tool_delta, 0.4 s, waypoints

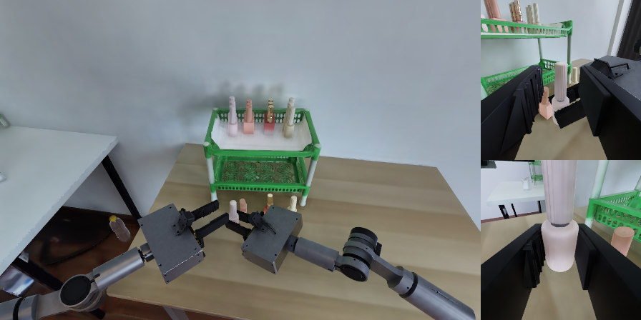R -20 527 344, -79 27 55, 57 0 82, 26. L -55 459 319, 81 4 59, 59 1 -81, 35. Base. Head 0 42. Camera 613, 0 67 74, 100 0 0

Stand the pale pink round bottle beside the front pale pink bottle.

R500496501500500500497 L501499514499500500499 E500500
